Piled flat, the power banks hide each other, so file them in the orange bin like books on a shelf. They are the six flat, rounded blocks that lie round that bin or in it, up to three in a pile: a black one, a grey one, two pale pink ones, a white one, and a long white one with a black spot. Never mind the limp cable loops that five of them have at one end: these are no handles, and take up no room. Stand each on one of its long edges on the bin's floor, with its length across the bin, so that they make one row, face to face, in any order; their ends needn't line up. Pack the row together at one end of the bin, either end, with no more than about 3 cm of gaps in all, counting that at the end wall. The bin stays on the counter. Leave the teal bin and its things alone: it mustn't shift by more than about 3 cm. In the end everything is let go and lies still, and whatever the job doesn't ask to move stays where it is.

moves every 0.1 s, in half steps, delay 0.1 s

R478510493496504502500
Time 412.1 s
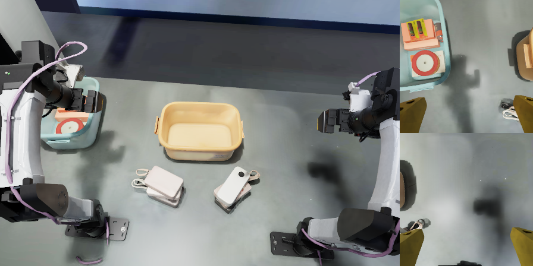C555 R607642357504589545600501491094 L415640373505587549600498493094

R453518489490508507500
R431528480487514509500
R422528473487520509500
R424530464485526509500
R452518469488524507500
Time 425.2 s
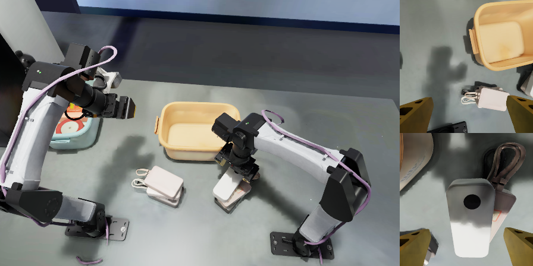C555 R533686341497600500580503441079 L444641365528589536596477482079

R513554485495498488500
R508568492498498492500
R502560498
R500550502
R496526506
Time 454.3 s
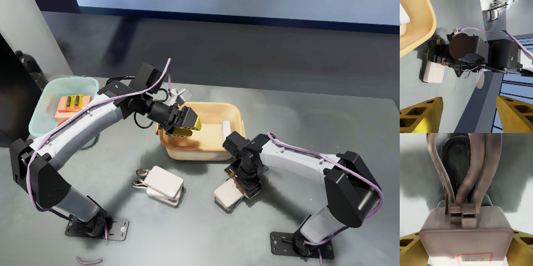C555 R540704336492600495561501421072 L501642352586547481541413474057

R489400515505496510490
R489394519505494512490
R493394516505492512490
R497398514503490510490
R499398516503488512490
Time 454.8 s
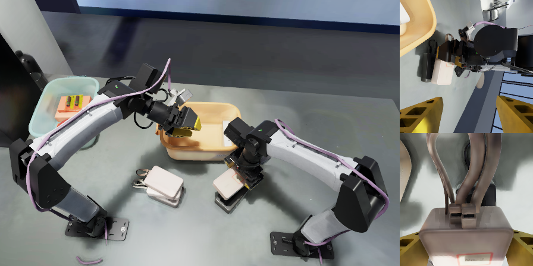C555 R538688339488599499562507422072 L501642352586547481541413474057

R499424510501490510490
R493428518503486514490
R489428525505484518490
R484420535509482521490
R473434554516476529490
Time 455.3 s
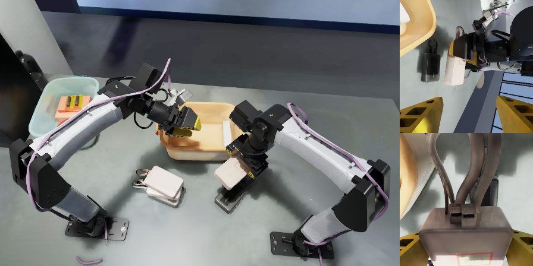C555 R537673343482598503566514426072 L501642352586547481541413474057

R466456562520470533490
R460472573522466535490
R451474585528464538490
R442460596537464542490
R438446600541464546490
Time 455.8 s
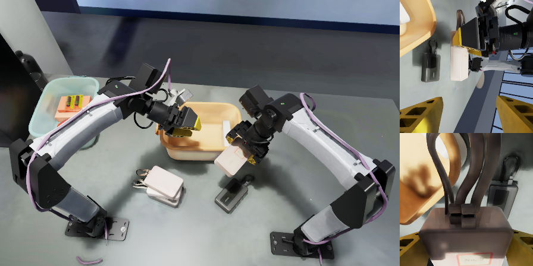C555 R535668352468595508572529438072 L501642352586547481541413474057

R447446579534470538490
R455454557526478529490 L514516505
R464464536519486521490 L524530507500498500500
R472470528513490517490 L533538510
R474472528511492517490 L529528512
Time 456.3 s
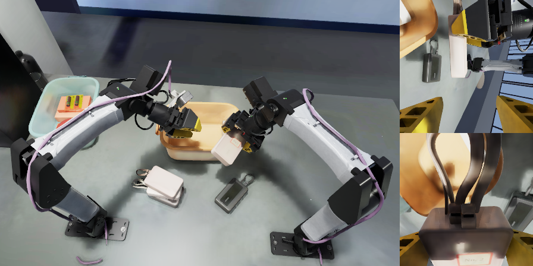C555 R531664360457589514575543450072 L502645352586547480541413475057

R473472526511492517490 L531520516
R473474526511494515490 L529522518
R476474528511494515490 L529530518
R476474528511494515490 L527534516498496506500
R476474528511494515490 L525530517498496504500
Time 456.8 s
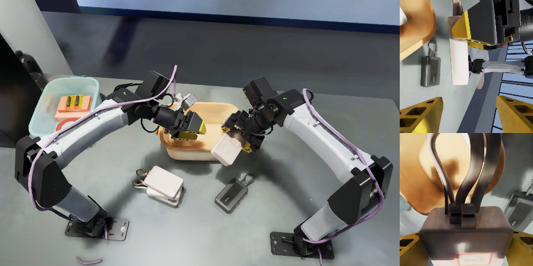C555 R531664360457589513575544451072 L505648352587545480540412474057

R476474528511494515490 L525528515500496504500
R476474528511494515490 L525526515500496504500
R479476525511496513490 L523526513500496504500
R485480519509498512490 L519522513500494504500
R493488510504500506490 L515520513500494504500
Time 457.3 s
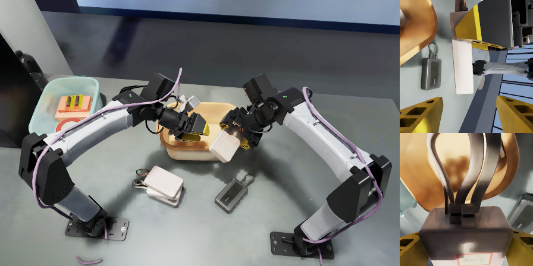C555 R529662363452587515574549454072 L508650353587545480540412474057

R496494504 L513516511500496504500
R498494504 L513514511
R498494504 L513514509
R498494504 L511514509
R498496504 L511514509
R498496504 L513514509
R498498502 L511514509
R498498502 L513514509
L511514509
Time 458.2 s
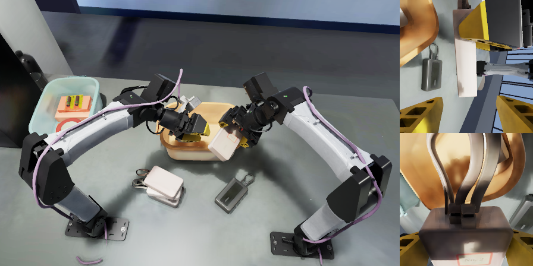C555 R528661363451586516573551454072 L508651353587546481540412474057

L511514509
L513514509
L513514509
L511514509
L511514509
L511514509
L511514509
L513514509
L511512509
L506506508
L504500506
L504498506
